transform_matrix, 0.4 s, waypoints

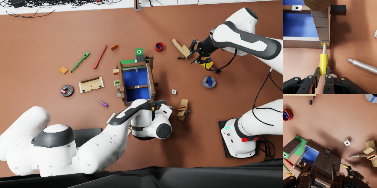R 351 -258 272, -4 50 -87, -83 -49 -25, 35. L 147 -54 38, 50 4 -87, 9 -100 1, 16. Camera -165 28 1171, 35 -1 -94, -6 -100 -1
right matrix: 0.551 -0.834 -0.035 0.351 -0.715 -0.493 0.496 -0.258 -0.431 -0.248 -0.868 0.272; gripper: 0.035
left matrix: 0.863 0.090 0.498 0.147 0.082 -0.996 0.039 -0.054 0.499 0.007 -0.866 0.038; gripper: 0.016

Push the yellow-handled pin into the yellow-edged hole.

right matrix: 0.551 -0.834 -0.036 0.351 -0.714 -0.494 0.496 -0.258 -0.431 -0.248 -0.868 0.272; gripper: 0.034
left matrix: 0.857 0.093 0.508 0.155 0.079 -0.996 0.049 -0.052 0.510 -0.002 -0.860 0.037; gripper: 0.000
